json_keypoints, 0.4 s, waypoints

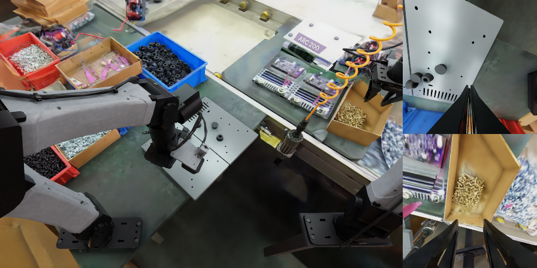R 335 -464 128, -1 1 -100, -38 -92 -1, 44. L 174 143 71, 0 1 -100, -91 41 1, 5. Camera -91 62 614, 54 -1 -84, -2 -100 0
{"right": {"points": [337.1, -465.2, 248.2, 347.7, -434.0, 128.5, 323.0, -493.1, 128.0]}, "left": {"points": [174.4, 140.9, 190.9, 162.8, 147.7, 71.0, 185.5, 137.5, 70.8]}}

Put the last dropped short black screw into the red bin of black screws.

{"right": {"points": [336.9, -465.1, 248.4, 347.8, -433.4, 128.6, 322.7, -493.5, 128.2]}, "left": {"points": [160.1, 270.2, 206.8, 149.8, 269.2, 86.8, 169.6, 272.1, 86.8]}}
